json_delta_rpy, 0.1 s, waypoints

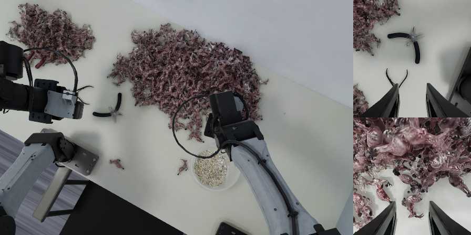R 289 -82 32, 22 3 -97, 21 -98 1, 41. L 136 316 133, 22 -28 -93, -94 -32 -12, 35. Camera 152 6 753, 13 6 -99, 45 -89 0

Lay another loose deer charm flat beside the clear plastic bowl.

{"right": {"position": {"x": 0.2, "y": -2.2, "z": -0.9}, "rotation": {"roll": 0.2, "pitch": -0.2, "yaw": -0.5}, "grip": 0.43}, "left": {"position": {"x": 3.6, "y": 1.0, "z": 0.3}, "rotation": {"roll": 0.1, "pitch": -0.9, "yaw": -0.1}, "grip": 0.37}}
